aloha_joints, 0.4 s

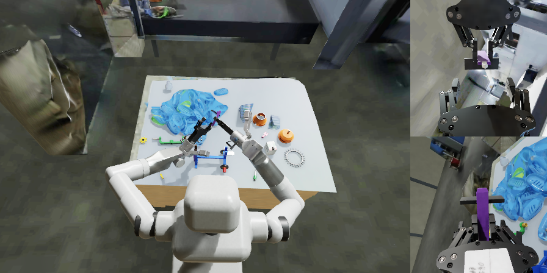R joints 34 35 -31 -119 117 12 -44, 519 -28 344, 78 60 -19, 19 -51 -84, 15. L joints -67 41 104 -91 8 -3 58, 520 22 314, 60 -62 51, 18 -51 -84, 70. Camera -122 19 1243, 51 1 -86, 3 -100 1
[-1.178, 0.715, 1.822, -1.581, 0.139, -0.046, 1.020, 1.00, 0.597, 0.609, -0.547, -2.076, 2.037, 0.207, -0.763, 0.22]

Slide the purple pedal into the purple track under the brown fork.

[-1.185, 0.687, 1.811, -1.551, 0.132, -0.060, 1.010, 1.00, 0.600, 0.603, -0.552, -2.071, 2.032, 0.201, -0.764, 0.00]
